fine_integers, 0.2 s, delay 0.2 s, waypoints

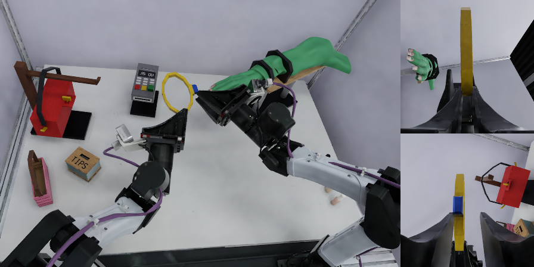R 381 33 314, 75 66 12, 25 -11 -96, 33. L 329 96 305, 95 -11 28, -27 11 96, 12. Camera -118 200 859, 56 -21 -80, -11 -98 18
38103,3329,31444,-14521,4476,-8932,3265,32880,9602,30472,9930,9629,11655,1183

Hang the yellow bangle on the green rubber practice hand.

38909,4282,32738,-14439,4422,-8880,3245,32870,9538,30424,10007,9626,11605,0
